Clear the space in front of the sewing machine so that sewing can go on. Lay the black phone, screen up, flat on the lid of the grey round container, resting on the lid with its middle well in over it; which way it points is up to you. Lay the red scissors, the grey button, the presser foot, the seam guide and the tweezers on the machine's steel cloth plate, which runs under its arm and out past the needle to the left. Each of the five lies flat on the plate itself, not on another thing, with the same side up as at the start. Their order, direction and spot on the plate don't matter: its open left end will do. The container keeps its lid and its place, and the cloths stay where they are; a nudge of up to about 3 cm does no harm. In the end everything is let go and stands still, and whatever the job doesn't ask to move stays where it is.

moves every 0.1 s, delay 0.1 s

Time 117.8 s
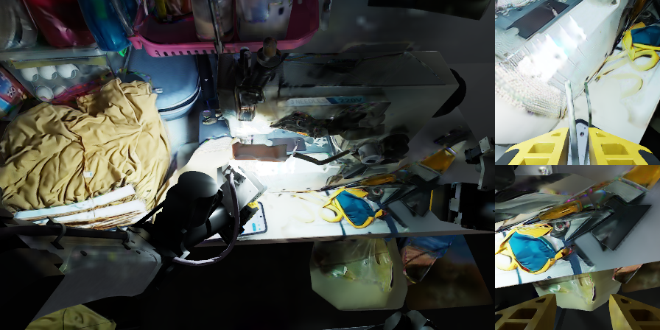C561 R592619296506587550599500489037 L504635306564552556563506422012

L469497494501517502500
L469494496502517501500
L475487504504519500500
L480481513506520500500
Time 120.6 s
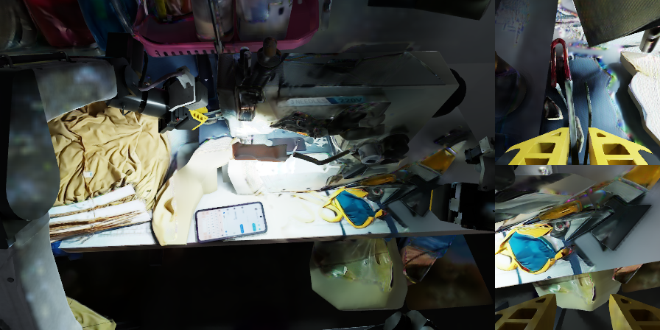C561 R592619296506587550599500489037 L480628351578558522508525404012

L505526492494502497500
L505525490493502497500
L505524489492502497500
L505524489492502498500
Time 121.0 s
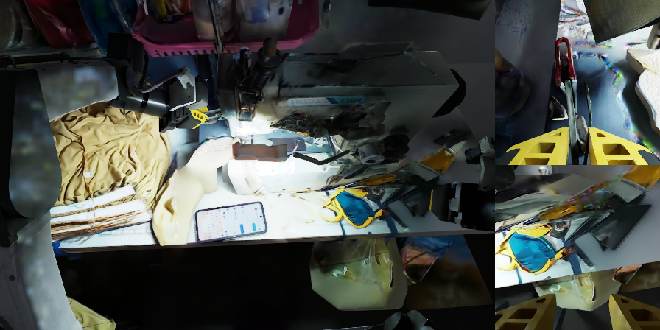C561 R592619296506587550599500489037 L480628352578558523508527404012

L505524489492502498500
L504520490493502498500
L504511491495502498500
L503505493497502499500
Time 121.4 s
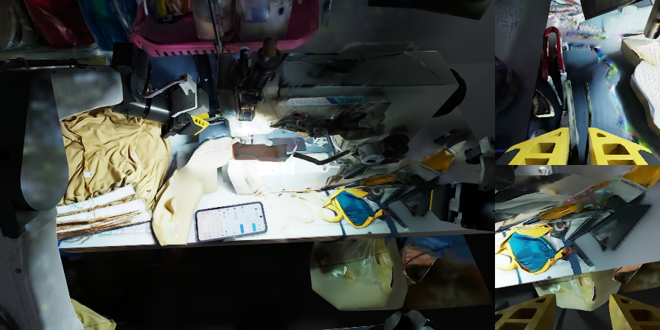C561 R592619296506587550599500489037 L481633350579558519508522403012

L502502496
L501502497
L500502499
hold
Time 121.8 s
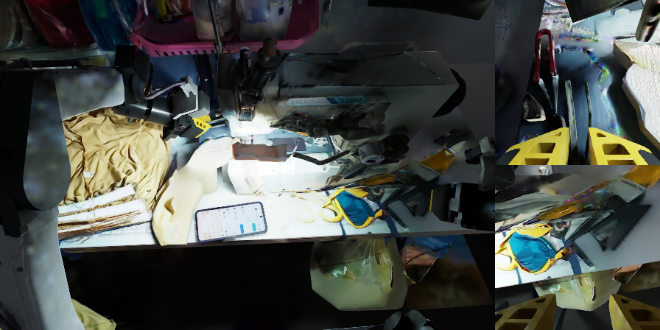C561 R592619296506587550599500489037 L481634349580557517507520402012

hold
hold
hold
hold
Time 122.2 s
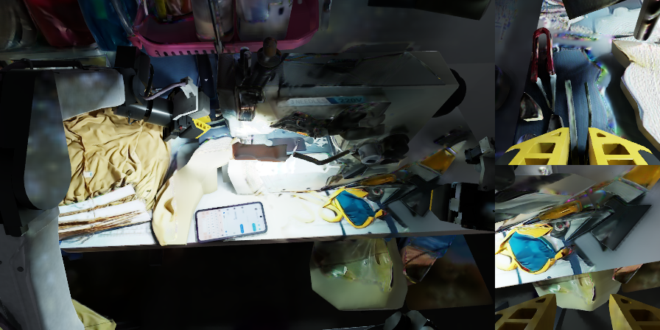C561 R592619296506587550599500489037 L481634349580558517506520402012

L499500500500499500514
L499500500500499500510
hold
L500498502
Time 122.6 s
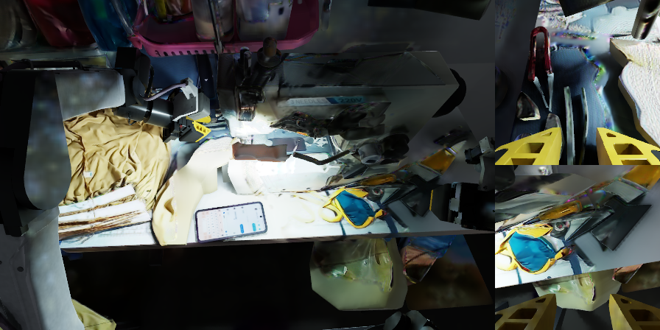C561 R592619296506587550599500489037 L481635348580558517506519402022

L500498502
L500498502
hold
L500496501
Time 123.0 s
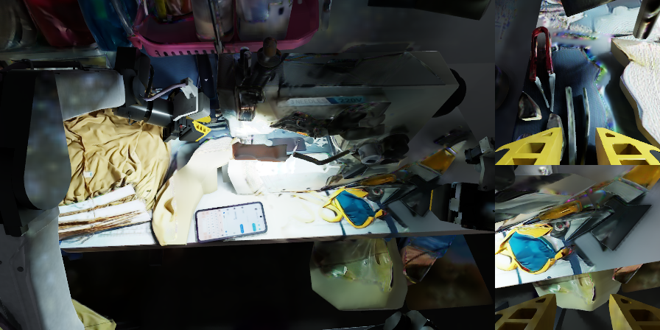C561 R592619296506587550599500489037 L481635349580558517507520402022

L500493502
L500491502
L500489501
L500489502
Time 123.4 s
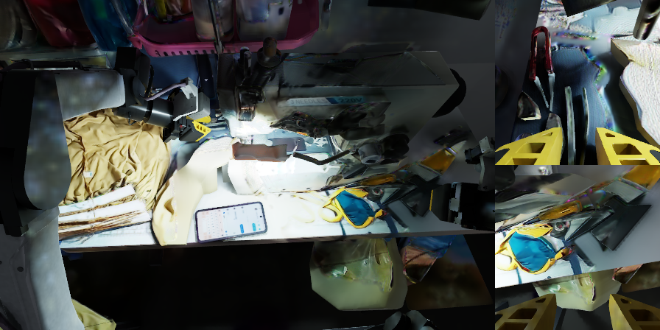C561 R592619296506587550599500489037 L481635349580558517507519402022

L500489503
L500489503
L500489503
L500489503
L500489504
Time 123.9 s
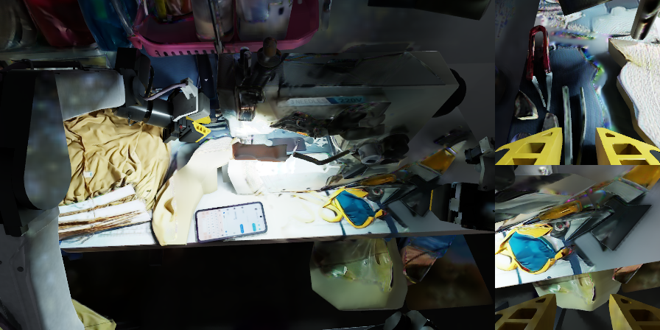C561 R592619296506587550599500489037 L481635348580558516507518402022

L500489505503500500500
L500489505504500500500
L500490504503500500500
L500492503
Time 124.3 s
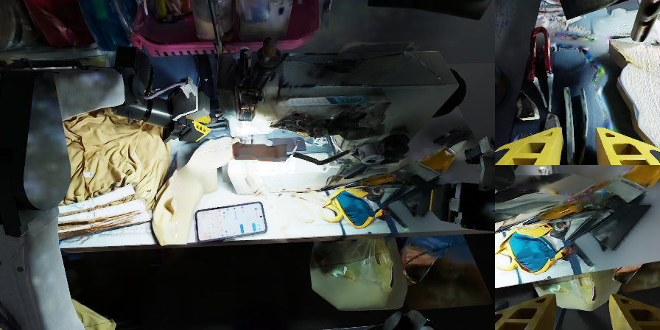C561 R592619296506587550599500489037 L481634348580558517507518402022

L500495503
hold
hold
hold
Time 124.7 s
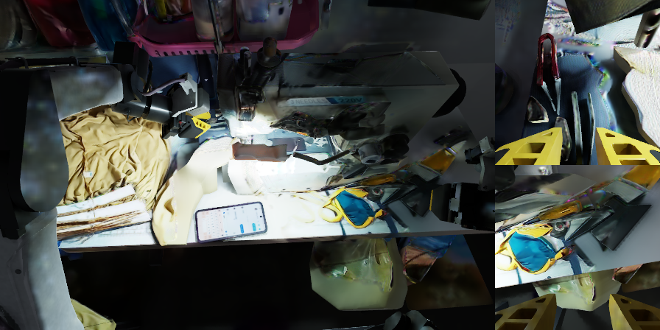C561 R592619296506587550599500489037 L481632349580557517507520402022

hold
L498494499
L497489499
L496483493
L495479488502499501500
L495483476500497503500
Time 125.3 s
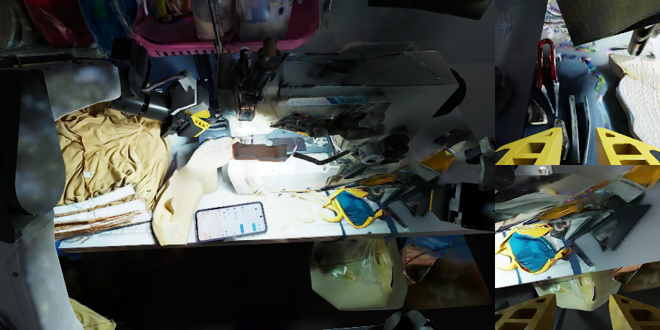C561 R592619296506587550599500489037 L481626348580557518507521402022

L495494464497496504500
L496506458495495505500
L497512456494494505500
L499515455493494505500
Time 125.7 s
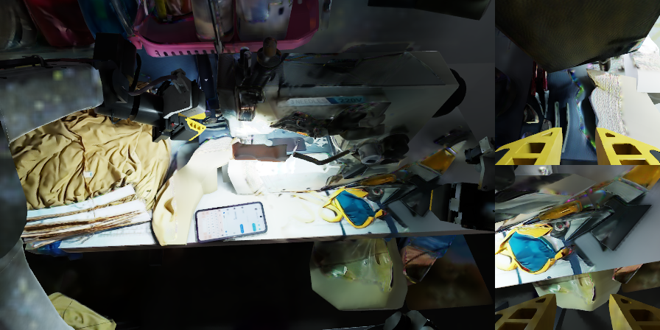C561 R592619296506587550599500489037 L480621338578559521510522403022

L500515456492494505500
L500518456492494505513
L500520456492494505513
L501524456492494506521
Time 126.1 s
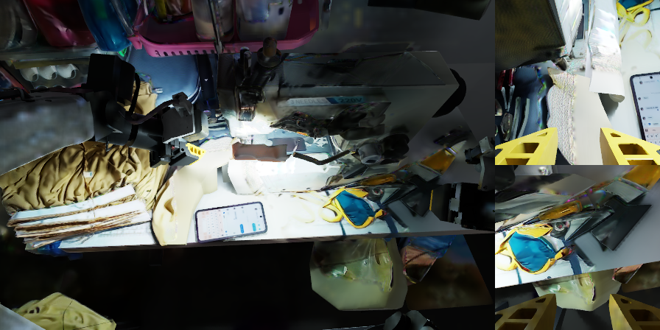C561 R592619296506587550599500489037 L481622325574563523513520403031

L501525457492494506515
L503529458491493507523
L503531459491493507516
L505536462490493508523
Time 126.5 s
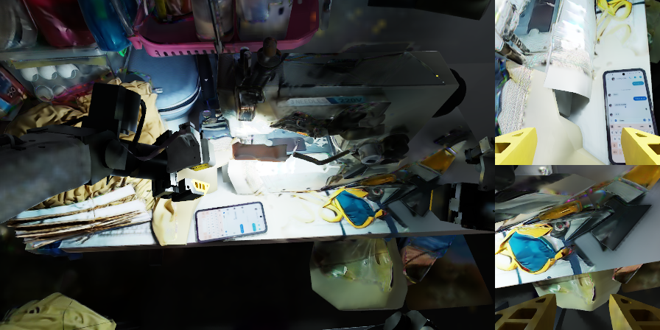C561 R592619296506587550599500489037 L483625312570567524516517403061

L506539465489492509517
L507544470488493510521
L508546474488493511513
L508549481488493512506
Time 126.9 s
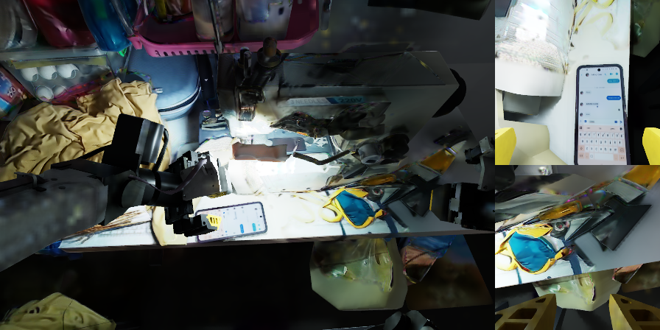C561 R592619296506587550599500489037 L489633303564573523519514403093

L507553484486494512500
L500549486487494511500
L499543489489495510500
L500537492492496508500
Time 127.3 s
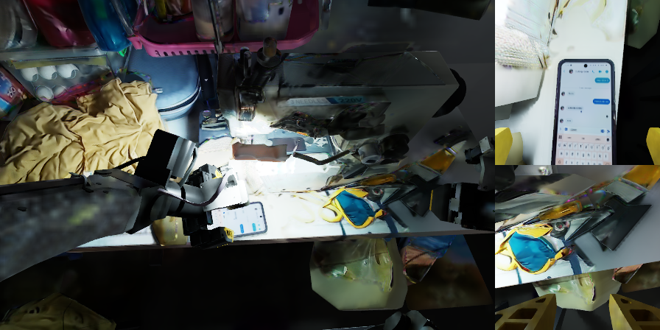C561 R592619296506587550599500489037 L493643301558579519521507403093

L501536492492497508500
L500532494493497507500
L499525497494498506500
L499521500496498505500
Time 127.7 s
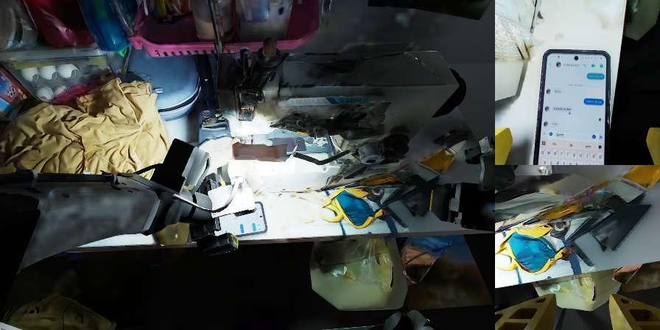C561 R592619296506587550599500489037 L495649299554583515522503402093

L500520500496499505500
L500522498496499505500
L500522497496499505500
L500522497496499505500
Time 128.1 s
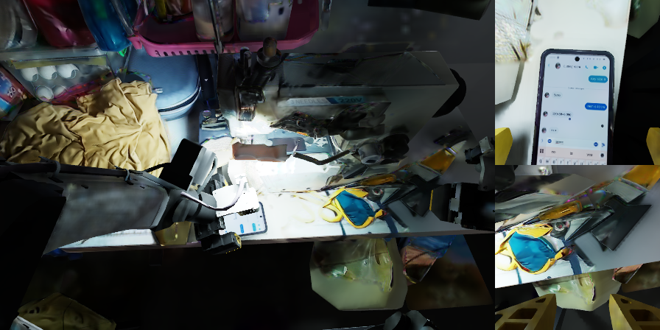C561 R592619296506587550599500489037 L496651299552584513522502402093

L499520498496499504500
L498517499497499504500
L496515498498499503500
L496515497498499503500
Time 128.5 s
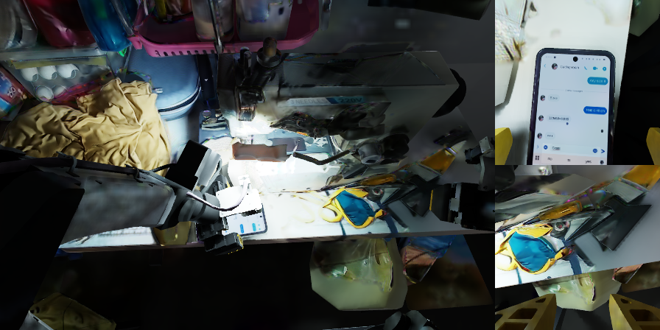C561 R592619296506587550599500489037 L497653300551585513522501402093

L496515496497499503500
L495515495497499503500
L496513496497499503500
L497508497
